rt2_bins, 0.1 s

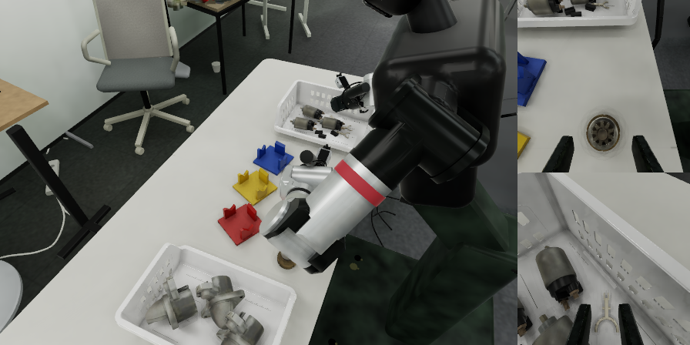R 264 -506 84, 56 -44 -71, -62 -79 0, 25. L 185 -19 114, 1 -67 -74, -100 -2 0, 56. Camera 41 691 913, 31 -61 -73, -89 -45 0

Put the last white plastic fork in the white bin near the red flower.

0 128 128 128 128 128 128 180 128 127 137 128 128 128 96
